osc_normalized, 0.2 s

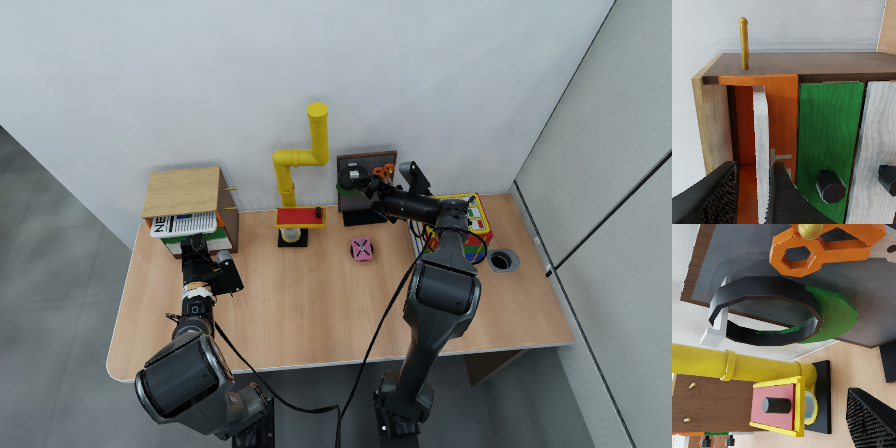R 439 -131 192, 61 69 -39, 1 -50 -87, 99. L 351 259 175, 98 15 -15, -15 -2 -99, 20. Camera -118 -34 916, 55 -2 -83, -7 -100 -2

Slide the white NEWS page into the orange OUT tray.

[0.000, 0.000, 0.000, 0.000, 0.000, 0.000, -1.00, -0.005, 0.121, 0.006, -0.033, 0.217, 0.025, 1.00]
